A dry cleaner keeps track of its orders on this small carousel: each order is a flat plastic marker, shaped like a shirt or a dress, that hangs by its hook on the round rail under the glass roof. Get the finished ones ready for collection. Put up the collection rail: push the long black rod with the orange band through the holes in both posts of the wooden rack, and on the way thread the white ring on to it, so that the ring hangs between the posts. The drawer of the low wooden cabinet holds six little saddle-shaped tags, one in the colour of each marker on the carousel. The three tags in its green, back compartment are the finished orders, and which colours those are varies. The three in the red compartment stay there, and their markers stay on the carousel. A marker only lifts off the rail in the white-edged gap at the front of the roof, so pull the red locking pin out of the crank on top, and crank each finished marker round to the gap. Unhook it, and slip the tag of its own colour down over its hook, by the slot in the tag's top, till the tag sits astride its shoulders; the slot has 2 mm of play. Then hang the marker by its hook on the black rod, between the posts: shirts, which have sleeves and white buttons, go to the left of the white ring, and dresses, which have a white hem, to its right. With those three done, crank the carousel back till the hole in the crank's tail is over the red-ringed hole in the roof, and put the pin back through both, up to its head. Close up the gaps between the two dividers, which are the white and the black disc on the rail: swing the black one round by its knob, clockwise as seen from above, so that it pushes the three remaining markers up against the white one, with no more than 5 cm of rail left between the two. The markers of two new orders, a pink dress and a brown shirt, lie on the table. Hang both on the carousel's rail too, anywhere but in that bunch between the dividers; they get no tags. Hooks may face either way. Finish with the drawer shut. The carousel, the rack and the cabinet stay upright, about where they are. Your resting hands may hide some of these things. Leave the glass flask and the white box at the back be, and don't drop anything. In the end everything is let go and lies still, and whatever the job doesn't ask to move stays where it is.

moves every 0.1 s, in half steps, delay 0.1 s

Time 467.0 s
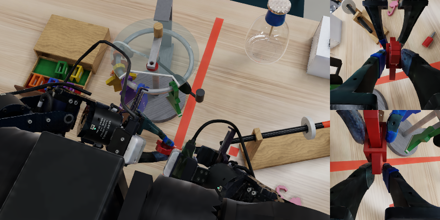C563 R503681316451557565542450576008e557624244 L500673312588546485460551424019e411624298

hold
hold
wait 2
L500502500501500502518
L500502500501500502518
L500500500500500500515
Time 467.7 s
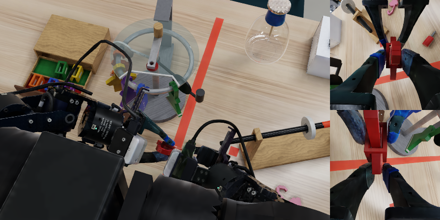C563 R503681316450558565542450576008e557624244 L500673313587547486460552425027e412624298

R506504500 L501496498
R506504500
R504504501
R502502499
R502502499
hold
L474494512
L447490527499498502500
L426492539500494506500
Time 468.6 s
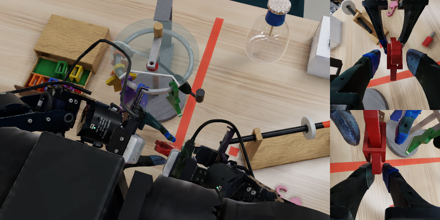C563 R502681316450557565541450576008e557624243 L499672313587546484460551424035e411623298

R529506491498508507493 L447486546499486509500
R558510484495516516493 L468482545493478512500
R567514479492518515493 L486480536493480512500
R565514480492518515493 L492476530493480511500
R564512478491518519493 L493478531493478512500
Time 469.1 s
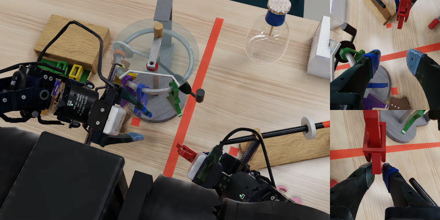C563 R512683314451555568553457573008e559621241 L490668323585552494467545417035e406617299

R563514481492518515493 L494478529495480510500
R565514480492518515493 L496478528493480511500e494480514
R564512478491518519493 L495478533491478511500e495478518
R565512480492518515493 L497476537495480510500
R565514480492520515493 L496474543492478509500
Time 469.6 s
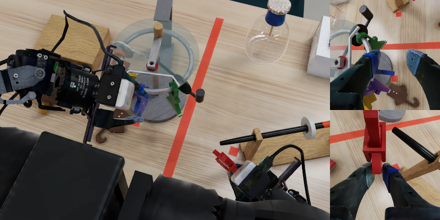C563 R528685309454552572570471566008e561617238 L489664330579561505479535408035e404614300

R565514480492522521493 L496472547488476508500
R555512483492516515493 L500474540493482504500
R546510494493522511493 L500474548490478501500
R539506505494530514493 L500474561484472501500e513490528
R533508511494534514493 L500472575482470497500e516490533
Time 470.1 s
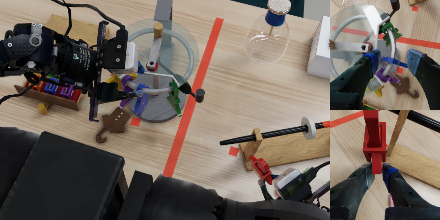C563 R541688307461550577584485553008e561616236 L487659340574566513497523403035e406613303

R521510514493534512493 L499474578484472495500
R507506510497522509493e484514488 L501480556490482495500
R504502511498518507493e484514490 L501484546492484494500
R505504511496518507493 L502486541490486495500
R504504511497518509493 L500488542490486495500
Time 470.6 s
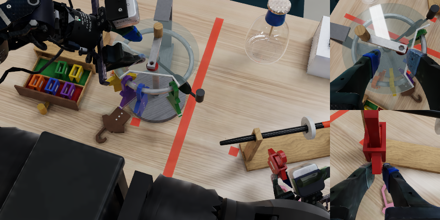C563 R548689309475551582594494533008e559618235 L487655354573565519517510402035e409613308

R503502510498516507493 L500488535493488496500
R500502506499510504493 L501492523495492497500e505488515
R497502509499506504493 L505496517497494497500e507488515
R498504513499506502493 L503500518498496499500
R497504518501506502493 L504500520498494499500
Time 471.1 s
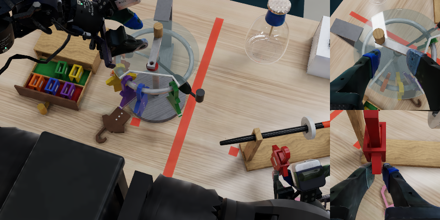C563 R548690311481553583597498524008e558619234 L487654360573565521524504403035e412612312

R498502521503506503493 L509502514496496499500
R500502521501506502493 L510504512496496499500
R500504519499506502493 L509504514498496499500
R499500517 L504504507
R499498511
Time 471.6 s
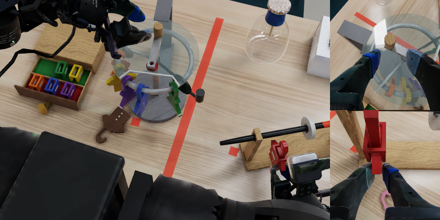C563 R548691314483553583598500520008e556621236 L489654364574564523528502404035e414612313

R500498506 Le499492504
R499498504 Le499492504
R499498504
R499498504 L499498504
R497498505
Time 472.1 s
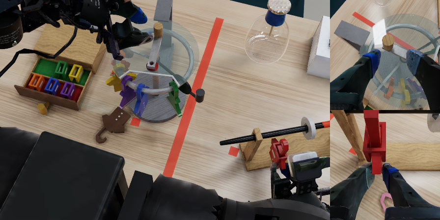C563 R549691315484553583598500519008e556622236 L490655364574564521527501404035e414612314

hold
hold
hold
hold
R495504506502500501493 L508508506
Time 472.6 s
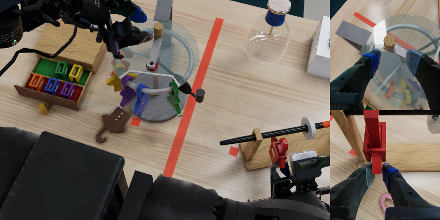C563 R548691315484553583598500519008e556622236 L490654364573564522527501404035e415612314

R491508511505500503493 L518514511
R490508516 L526518511
R491504519 L534518508
R492502521 L523512506498502501464
R492502521 L513504500498500501464
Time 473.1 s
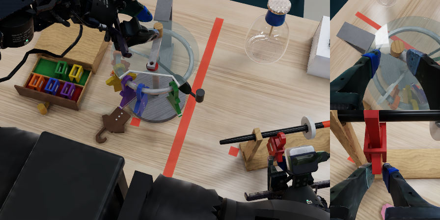C563 R548692319484550585598501518008e554625238 L493658367573564523529501404029e419613316

R493500512 L504498499500500500477
R495502510 L499498504502498499484e497488505
R493506511 L501500504502498499483e498488507
R493506511 L499500502502500501483
R495510504 L497498503
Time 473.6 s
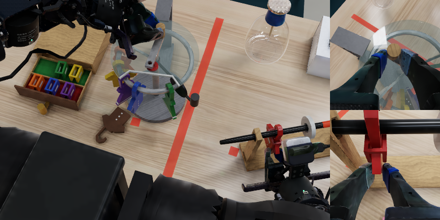C563 R547692323484550585598501518008e553626241 L495658366574564521527500404017e420613317

R498516499
R495518497
R496510499
R495504497
hold
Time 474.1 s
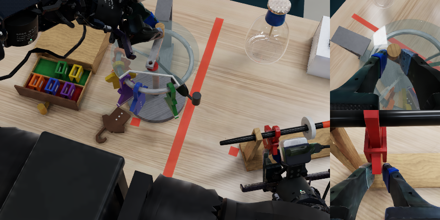C563 R547695323484551585598501518008e552628243 L494658366573564521527501404017e419613317

R496502499
R496502499
R495500497
R498500499
hold
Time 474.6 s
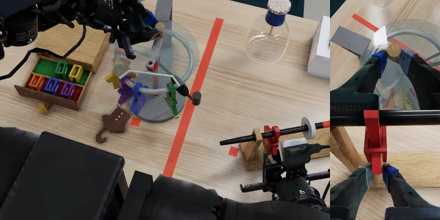C563 R547695323484551585598501518008e552628243 L494658366573564521527501404017e419612317

hold
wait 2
R500500500499500498514 L508502500
R500500500499500498509 L514502498
R499500498500500500506 L520502496
R499500498 L522502495
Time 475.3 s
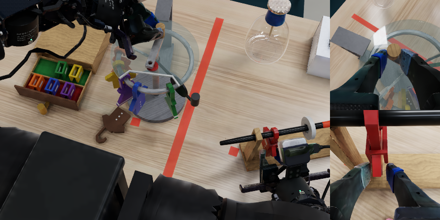C563 R546695323484551585598501519017e552628242 L495658366573564521527501404017e420612318

R502494485 L516502497
R505486475 L508502500
R508486470
R509488483
R507490488
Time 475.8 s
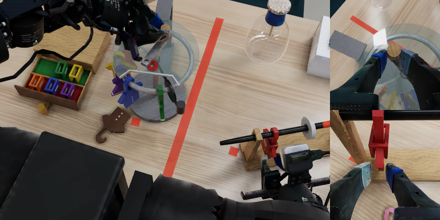C563 R546694319483551584598501520016e554626240 L497658365573565521527501404017e421613318

R507490488
R508490485
R506490486
R507490488
R506490486
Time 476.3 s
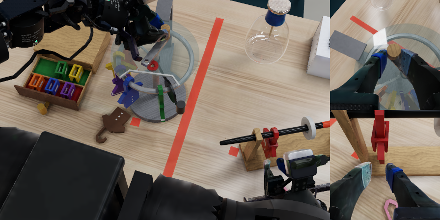C563 R547692316483551584598501520016e555623237 L497658365573565521527501404017e421613318

R507492489
R506496494
R506498498
R504498501
R504498499
R504498499
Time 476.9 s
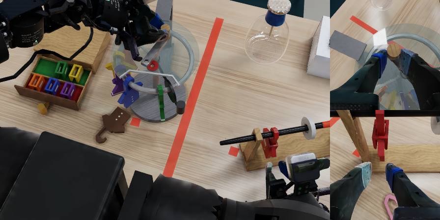C563 R547691315483551585598501519016e556622236 L497658365573565521527501404017e421613318

hold
hold
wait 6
R475494495510498512500 L502502501498498501525
R448486489520496523500 L502502501500498500525
R432488481522494531500 L504500499500500500521
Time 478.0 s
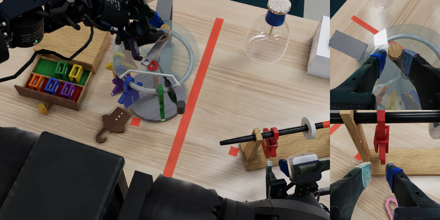C563 R546688315481545587598503520016e555622235 L497658366573565523529502404028e420613318

R427490479523494533500 L505502490498504499505
R426492485521494529500 L483482486
R421492489518496526500 L459462481
R433492493514498519500 L450460486
R432492504509500510500 L437482500501488502483
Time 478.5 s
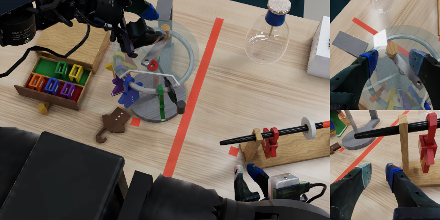C563 R529684312470521593594521526016e549627234 L494653365574563523528501404041e417611316

R429492513507502502500 L431500507501480502483
R416488519507502504500 L421510509501474504489
R440494510 L444510502501482502500
R447496518496504495500 L450514501501484502500
R442498530492508481500 L445518504500478500500
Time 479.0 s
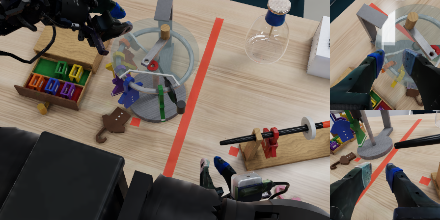C563 R516683315473516595595521524016e541632234 L480653367569564535542504410025e407607310

R424488540493508485500e449522499 L436524503499474502500
R424488540493510485500e443524505 L434532503499472502500
R433492541492512481500 L440536502498474501500
R439490540492510481500 L447538497496476501500
R448494543495506489500 L446548500494472502500
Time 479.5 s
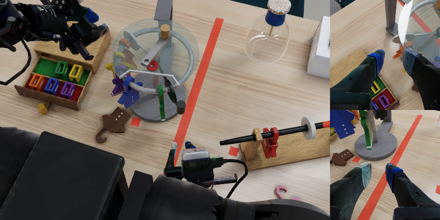C563 R501683323486528595599505513016e532636235 L467658369560563550561504421025e403606305

R463500549498504494500 L444558501494468502500
R478504536498502494500 L457548496494476502500
R486502517 L460552493494476502500
R491500505 L458556498496470499500
R493500504 L465554496494476500500
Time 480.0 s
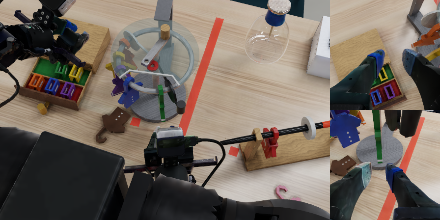C563 R496682330491531595600500510016e526639240 L455667372546564562579504438025e402607302

R493498504 L467556493494478500500
R493498504 L458558500496472499500
R491498505 L463550497494476500500
R495498504 L471546494496480499500
L472540498498478499500
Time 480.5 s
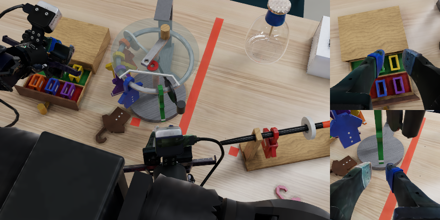C563 R495682330490531595599500510016e526639241 L446679372532566568590503456025e404612301

L470542499496478499500
L479534498496484499500
L489520497498490499500
L493518498e509520489
L496520499499496498500e511522488
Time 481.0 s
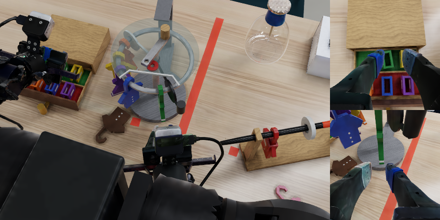C563 R495682330490531595599500510016e526639241 L440686373523566571595502468025e406616301

L494524495
L498524492496496499500
L497520497
L498518499500496500500
L498516499
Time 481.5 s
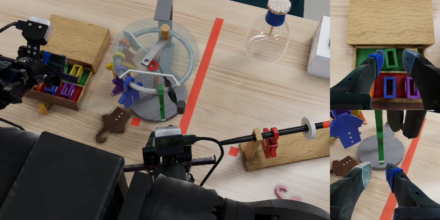C563 R495682330490531595599500510016e526639241 L439690373520567572596501472025e408620300

L499512498
L499506498
hold
hold
hold
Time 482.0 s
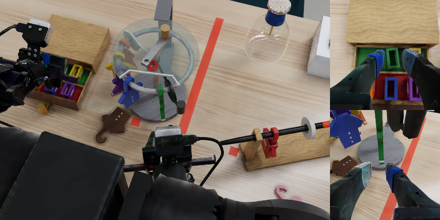C563 R495682330490531595599500510016e525639241 L438692373519567572596502473025e409621300

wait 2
R498506515 L500514500500494500500
R497512526 L500522500500490500500
R495510531502502501500 L504526499498490499500
R497506518 L502516499498494499500
R500504515 L499512502500494500500
R503506516 L497512503500492500500
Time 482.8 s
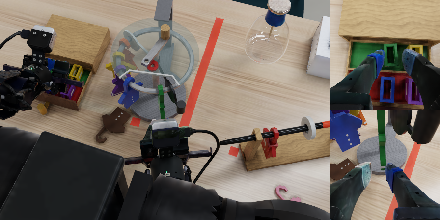C563 R494685334490531595599499511016e523640246 L439696373516567572597501477025e412624300

R501504518 L499512502500492500500
R499504517 L501510502502492499500
R501504516501504502500 L499510504502492499500
R501502516 L499512502500494500500
R500500513e505500517 L499508502
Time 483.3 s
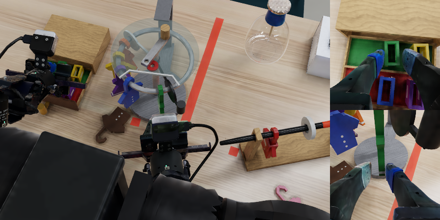C563 R493686338491531595599499510016e522640249 L439699373512567573598502482025e415626300

R502500506e508500512 Le506508494
Le504506493
R508504498499502498484 L498500501499498498475
R504502499500500500484 L498506494498498499475
R504500499500500500493 L499504496498498501481
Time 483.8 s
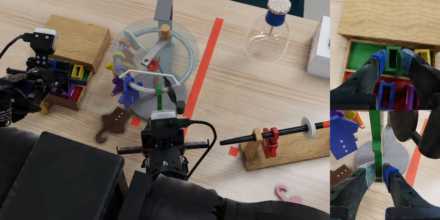C563 R493686340491530595600500509008e522641251 L439698374511566575599501484019e416627299

R504502499500500500493 L497504497498498501482
R502502499500500500493 L499504496498500501482
L501504496
L499502496
hold
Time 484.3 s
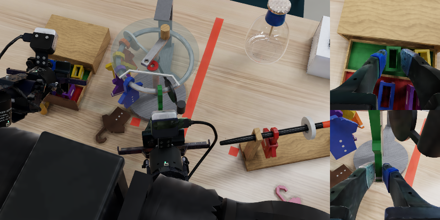C563 R493686340491530595600500509008e522640251 L439698374511566575599501484019e416627299

hold
L498504499
L499502498
hold
R491494499 L501472498
R480488498 L499442498
R473480500 L503426495509512501490
R470472503 L498424492519520507490
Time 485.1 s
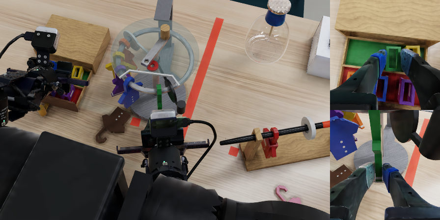C563 R493685340492531595600499509008e523640250 L440694372512568572598501482019e412625298

R482478474 L501444477520528511490
R498486444 L507458469522534512490
R504500438503488491493 L510468464521536514490
R502498458507476481493 L511470461521536513490
R492490480510470478493 L514466462520536511490
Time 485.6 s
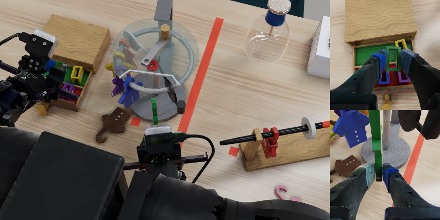C563 R491684331488531594599496514008e526639244 L442684364525560576590514460019e403616294

R488490489512468478493 L513468460520536511490
R486490494512468478493 L517468461519538509490
R488492493511468476493 L519468459519538509490
R486492494511468476493 L521466458519540507490
R486492494511468476493e523494506 L524468457518540505490
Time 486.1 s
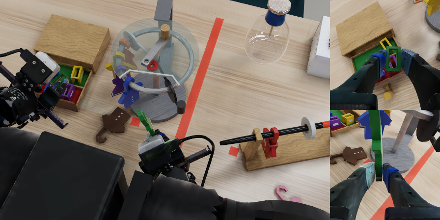C563 R489683327469527591589474538008e535638245 L447678353544552573572529437019e398609292

R488492493511468476493e523492506 L524468457518540503490
R489494493509470476493 L528470454517540501490
R492494494511470476493 L528470454515540500490
R487492491511468476493 L530470453515540500490
R487492491511468476493 L530468453516542499490
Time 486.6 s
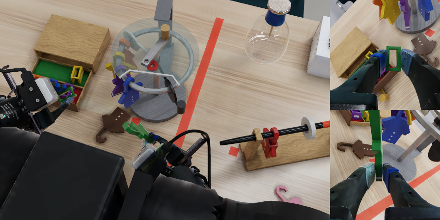C563 R487683325451529582567452557008e541635248 L453673341565545561546540421019e395604292

R488492493511468476493 L532468453514542498490
R488492493509468476493 L530468453514540498490
R488492493509468476493 L530468453516540499490
R491492499508480485493 L532468453515542500490
R494494502505494496493 L532468453514542498490
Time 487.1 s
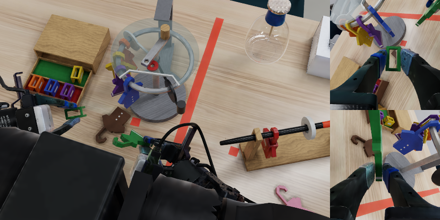C563 R484682322438536570539437567008e547633252 L460668328582542540517549414019e394599292

R496496499 L530466455516542497490
R493496498 L530466453514542498490
R494496500 L532466455514542498490
R496496499 L529468458514538498490
R496496499e493504492 L521474473511526496490
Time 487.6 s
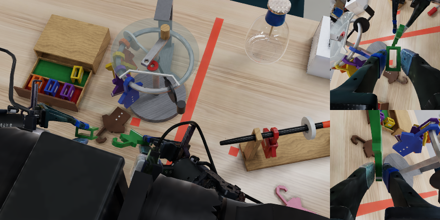C563 R484682322437536569537436567008e547633252 L466663316590540514487558419019e394597293

R496498499e493504490 L516478478510522497490
L516480476508522498490
R494496500 L518478476508522498490
L515480481507520496490
L512484490505514496490
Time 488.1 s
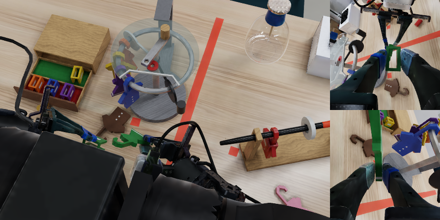C563 R484682322437536569537435567008e547633251 L470660309592540500473562426019e394596293

L511492496503510497490
L516494497503510497490
L517498501505510496490
L520498502505510496490
L518500503505510496490
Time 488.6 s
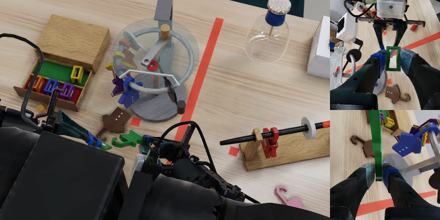C563 R484682322437535569537435567008e546633251 L472660307591541494467563430019e394597293

L512494505503506495490
L506492505
L503492503
L503492503
L503492503
L503492503
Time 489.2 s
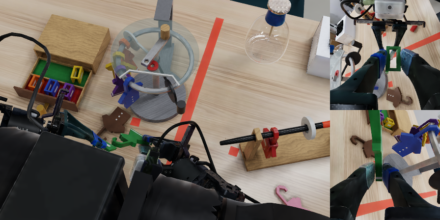C563 R484682322437535569537435567008e546633251 L473661307591541492466564431019e395599294

L503494503
hold
hold
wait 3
L502502501502502499490
L506502505
